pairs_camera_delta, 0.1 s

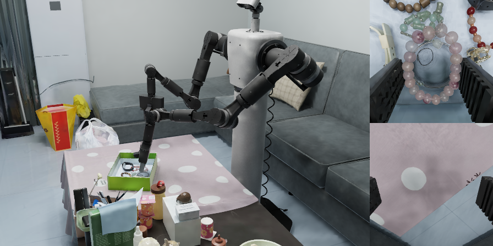R -193 -23 2185, -1 94 34, -91 -15 38, 80. L -216 225 1899, -20 90 38, 5 -38 92, 44. Camera 916, 0 -94 -34

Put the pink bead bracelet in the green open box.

R: position x=+0 y=+0 z=+0 grip=+1 | L: position x=+4 y=+14 z=+5 rotation rx=-0.1 ry=+0.0 rz=-0.1 grip=-15
